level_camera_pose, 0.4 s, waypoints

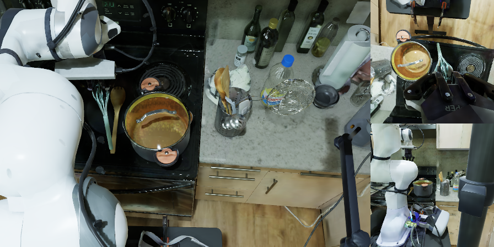R -238 759 483, -1 99 -17, -100 -2 -3, 24. Camera 1098, 0 89 45, 100 0 0
R441690371499599483400498497024

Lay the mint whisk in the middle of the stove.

R421715386500593462400500500000
